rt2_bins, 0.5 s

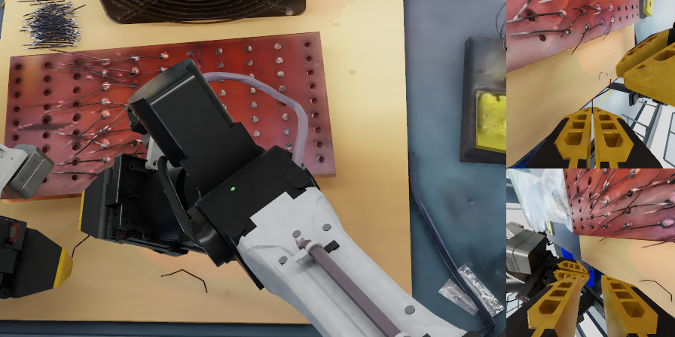R 272 105 105, 0 73 -69, -3 -69 -73, 24. L 235 156 81, 0 -67 -74, -27 -71 65, 0. Camera 94 -89 864, 29 9 -95, 3 -100 -8

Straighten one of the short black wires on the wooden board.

0 130 134 128 128 130 126 193 128 128 128 128 128 128 255
